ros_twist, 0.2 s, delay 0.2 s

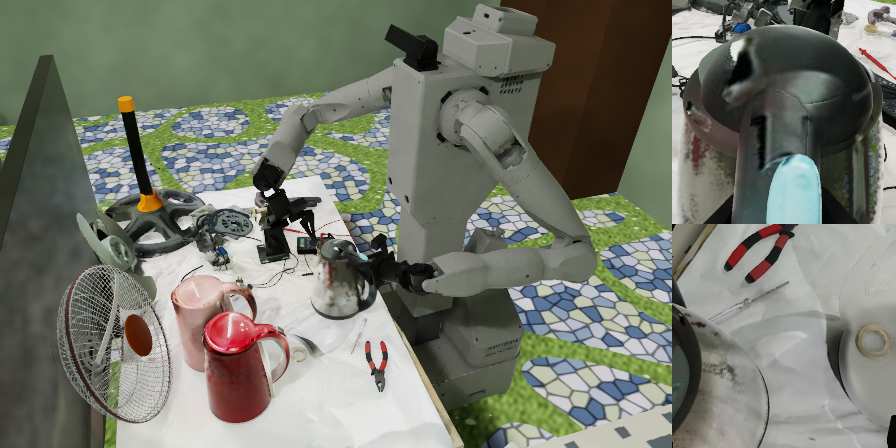R 492 122 255, -27 67 -69, 93 36 -1, 88. L 341 195 195, 50 -83 -26, -85 -52 2, 30. Camera 793 1271 1131, -27 -78 -56, -94 33 0

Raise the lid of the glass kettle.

right_twist: {linear: {x: -0.117, y: -0.041, z: 0.008}, angular: {x: 0.23, y: 0.06, z: 0.21}}
right_gripper: {position: 0.090}
left_twist: {linear: {x: 0.000, y: 0.000, z: 0.000}, angular: {x: 0.00, y: 0.00, z: 0.00}}
left_gripper: {position: 0.000}
